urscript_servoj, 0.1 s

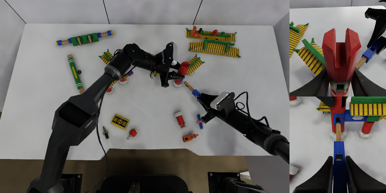R joints -11 91 -24 -69 -45 28, 322 -219 70, 65 56 -51, 66 -75 0, 16. L joints -31 141 -124 -61 59 89, 412 -137 105, -7 -86 -50, -100 7 1, 30. Camera 121 4 750, 29 0 -96, 0 -100 0
servoj([-0.1964, 1.5937, -0.4182, -1.2073, -0.7923, 0.4946]) # right
rq_move(215) # right
servoj([-0.5440, 2.4600, -2.1574, -1.0662, 1.0323, 1.5448]) # left
rq_move(178) # left

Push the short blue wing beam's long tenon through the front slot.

servoj([-0.1701, 1.6049, -0.4277, -1.1663, -0.7894, 0.4803]) # right
rq_move(255) # right
rq_move(255) # left
